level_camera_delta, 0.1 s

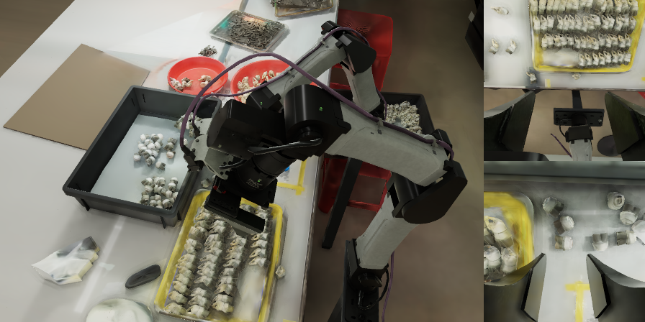R -51 835 664, -55 82 14, 22 -2 98, 48. L -1 587 375, -46 88 9, 20 1 98, 87. Camera 908, -1 77 64, 100 1 0

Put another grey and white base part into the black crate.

R490520495498499504499 L500500500
